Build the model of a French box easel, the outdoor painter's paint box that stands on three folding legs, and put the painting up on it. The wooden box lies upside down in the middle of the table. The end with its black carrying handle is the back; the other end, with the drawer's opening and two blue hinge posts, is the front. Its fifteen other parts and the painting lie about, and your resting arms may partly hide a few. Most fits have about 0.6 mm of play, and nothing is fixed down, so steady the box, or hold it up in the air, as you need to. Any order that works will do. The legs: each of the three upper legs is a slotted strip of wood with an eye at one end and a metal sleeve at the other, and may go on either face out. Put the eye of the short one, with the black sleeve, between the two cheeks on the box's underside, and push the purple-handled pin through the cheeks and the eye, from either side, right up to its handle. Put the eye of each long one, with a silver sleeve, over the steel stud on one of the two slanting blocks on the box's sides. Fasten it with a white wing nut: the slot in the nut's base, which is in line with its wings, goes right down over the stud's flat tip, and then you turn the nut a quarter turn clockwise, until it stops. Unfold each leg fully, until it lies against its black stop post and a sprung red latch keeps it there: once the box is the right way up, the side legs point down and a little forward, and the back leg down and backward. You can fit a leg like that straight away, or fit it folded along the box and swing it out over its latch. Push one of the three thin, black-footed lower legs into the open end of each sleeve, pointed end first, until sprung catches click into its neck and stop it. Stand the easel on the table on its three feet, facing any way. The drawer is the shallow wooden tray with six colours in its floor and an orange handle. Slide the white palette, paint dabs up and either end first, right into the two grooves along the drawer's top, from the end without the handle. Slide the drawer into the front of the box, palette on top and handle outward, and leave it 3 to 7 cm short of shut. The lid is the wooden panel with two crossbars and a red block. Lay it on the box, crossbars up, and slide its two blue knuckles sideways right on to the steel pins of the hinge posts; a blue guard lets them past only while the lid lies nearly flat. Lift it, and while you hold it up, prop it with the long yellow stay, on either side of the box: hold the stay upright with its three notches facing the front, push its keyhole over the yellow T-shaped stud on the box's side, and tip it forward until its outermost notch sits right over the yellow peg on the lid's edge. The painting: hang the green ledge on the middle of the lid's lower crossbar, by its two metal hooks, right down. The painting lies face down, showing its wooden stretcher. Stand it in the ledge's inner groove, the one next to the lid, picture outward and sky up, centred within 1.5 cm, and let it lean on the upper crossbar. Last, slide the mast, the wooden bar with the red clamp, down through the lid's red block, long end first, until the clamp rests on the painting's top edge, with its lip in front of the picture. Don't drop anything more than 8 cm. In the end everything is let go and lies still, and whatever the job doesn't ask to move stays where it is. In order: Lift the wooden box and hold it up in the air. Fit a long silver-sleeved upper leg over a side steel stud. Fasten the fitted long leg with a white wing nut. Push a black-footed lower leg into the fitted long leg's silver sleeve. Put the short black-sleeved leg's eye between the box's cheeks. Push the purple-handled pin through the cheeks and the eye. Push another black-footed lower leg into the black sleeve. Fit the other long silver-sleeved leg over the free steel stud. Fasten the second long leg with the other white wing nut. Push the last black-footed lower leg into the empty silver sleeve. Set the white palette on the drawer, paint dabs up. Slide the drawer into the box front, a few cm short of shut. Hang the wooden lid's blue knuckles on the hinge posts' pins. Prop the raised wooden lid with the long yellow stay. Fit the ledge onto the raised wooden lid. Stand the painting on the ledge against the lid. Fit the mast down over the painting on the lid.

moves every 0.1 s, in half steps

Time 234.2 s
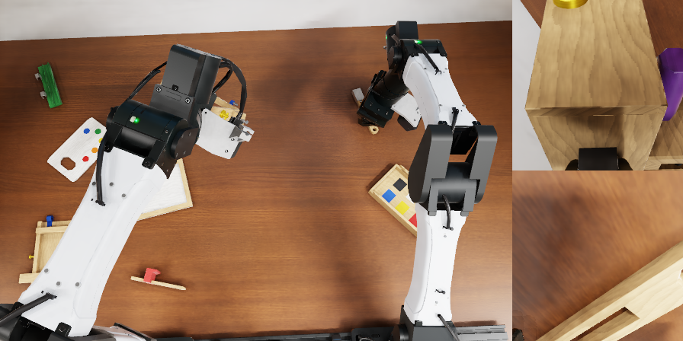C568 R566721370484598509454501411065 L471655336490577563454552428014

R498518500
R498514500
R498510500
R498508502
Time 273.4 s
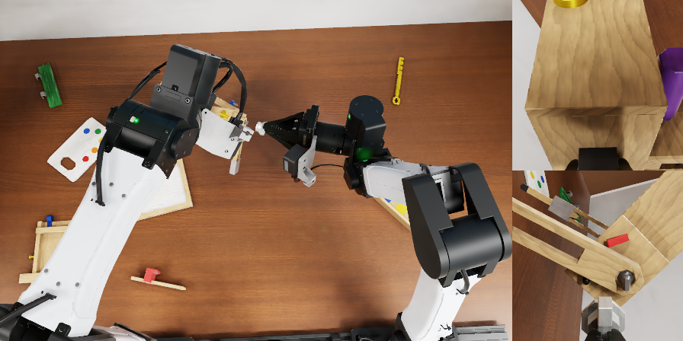C568 R503684342403510523498405530004 L471655336490577563454552428014

R489474485506496502497
R491476489
R495486492
R500498496
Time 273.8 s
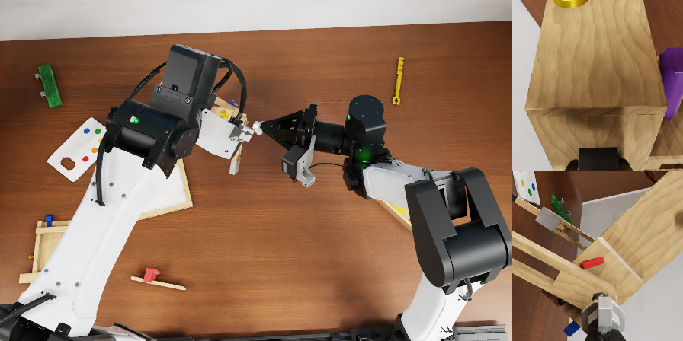C568 R502680340403508522498404527004 L471655336490577563454552428014

R500504498
hold
hold
R496502502
R492502507
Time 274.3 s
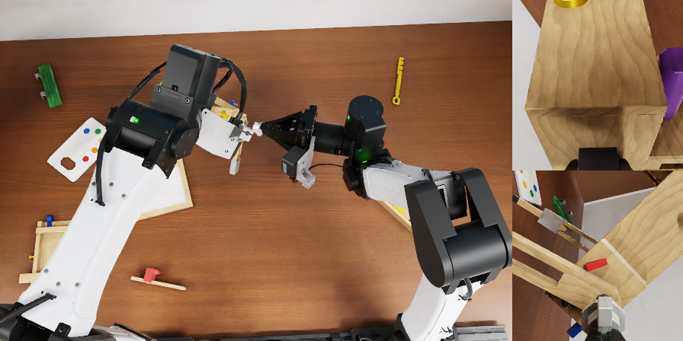C568 R502681340403508521498404527004 L471655336490577563454552428014

R489502509498502500497
R487502515
R489502517
R494502521
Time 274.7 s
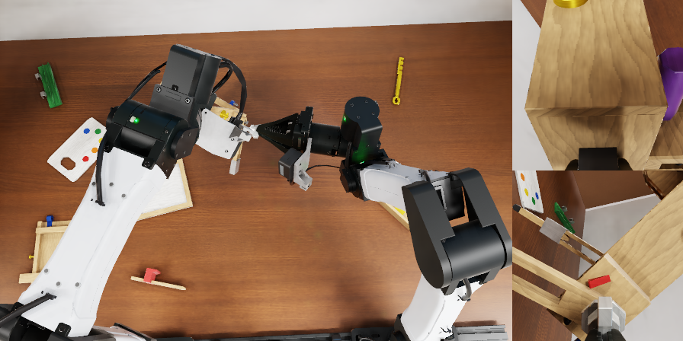C568 R500681338402508520497404528004 L471655336490577563454552428014

R498502522
R498500522
R500502522
R500502522
R499504518
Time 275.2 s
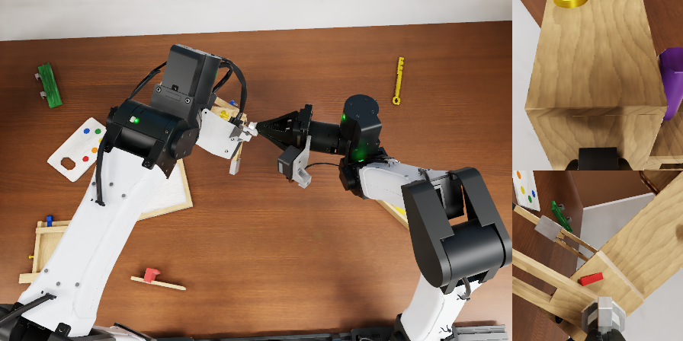C568 R500680340402508521498404527004 L471655336490577563454552428014

R501506512
R501504508
R500502506
hold
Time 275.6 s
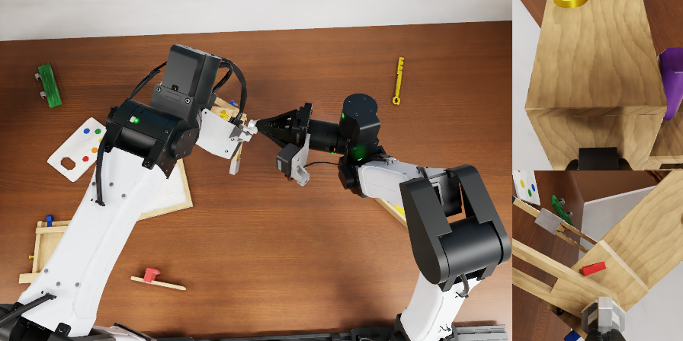C568 R500681341403508522498404528004 L471655336490577563454552428014

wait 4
R498502500
hold
R496502502
R496500502
